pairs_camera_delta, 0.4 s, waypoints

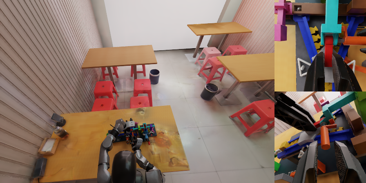R -38 386 1007, -25 -60 76, 85 23 47, 20. L -64 341 1034, 40 57 72, 16 73 -66, 9. Camera 1085, -3 -67 -74

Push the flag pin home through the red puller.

R: position x=+3 y=-3 z=-2 rotation rx=+0.6 ry=-12.2 rz=+12.6 grip=-1 | L: position x=+0 y=+0 z=+0 rotation rx=+0.4 ry=-0.5 rz=+0.1 grip=-9
